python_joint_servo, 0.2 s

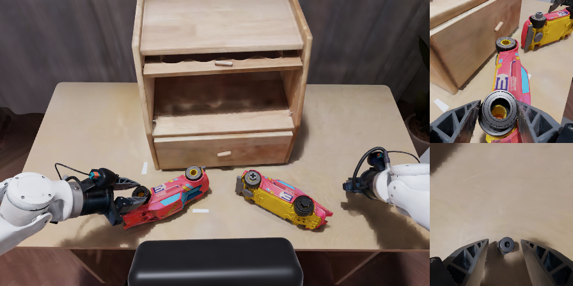R joints -54 -9 22 -97 90 27 -13, 430 -411 38, 52 4 -85, 8 -100 0, 37. L joints 59 -7 -27 -114 -54 9 -24, 370 174 123, 39 -68 -62, -86 -50 0, 37. Camera -4 2 853, 58 -2 -81, -2 -100 1
right.servo_j([-0.942, -0.148, 0.389, -1.698, 1.575, 0.466, -0.235])
right.gripper.move(0.037)
left.servo_j([1.036, -0.116, -0.472, -1.989, -0.937, 0.150, -0.424])
left.gripper.move(0.037)

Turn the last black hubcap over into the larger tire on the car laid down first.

right.servo_j([-0.942, -0.149, 0.389, -1.696, 1.575, 0.466, -0.234])
right.gripper.move(0.036)
left.servo_j([1.039, -0.119, -0.469, -1.979, -0.934, 0.144, -0.424])
left.gripper.move(0.000)
